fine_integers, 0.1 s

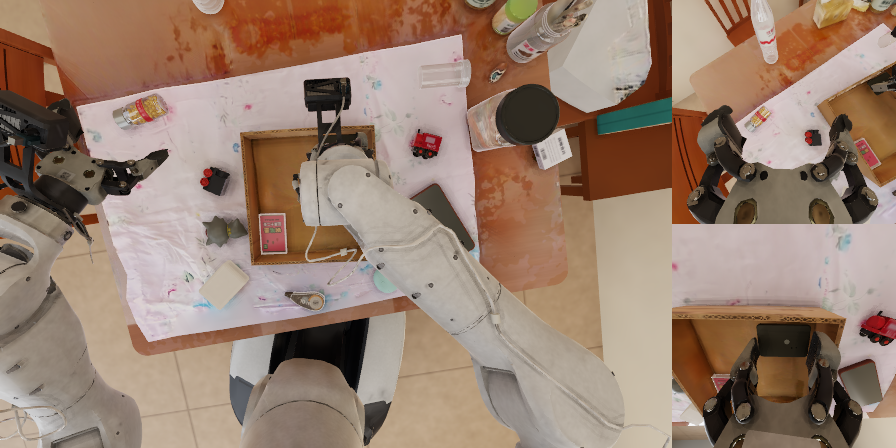R 503 49 73, 30 8 -95, 25 -97 0, 68. L 459 353 213, 79 -19 -58, -25 -97 -3, 120. Camera 444 44 706, -13 -2 -99, 18 -98 0
50255,4889,7296,-30354,-3867,-4852,6755,45929,35338,21349,26875,-3711,13993,12020

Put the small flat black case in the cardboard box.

50210,5101,5304,-30327,-3867,-4843,2700,45929,35338,21349,26875,-3711,13993,12020
